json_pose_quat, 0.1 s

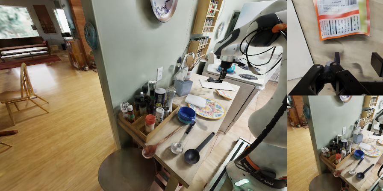R 396 -555 151, -7 -3 -100, -44 90 0, 54. Camera 108 482 568, 66 -49 -57, -59 -81 0
{"arm": {"position": [0.396, -0.555, 0.151], "rotation": [0.036, 0.225, -0.974, 0.006], "gripper": 0.054}}

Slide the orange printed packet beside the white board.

{"arm": {"position": [0.392, -0.568, 0.141], "rotation": [0.022, 0.139, -0.990, 0.002], "gripper": 0.072}}
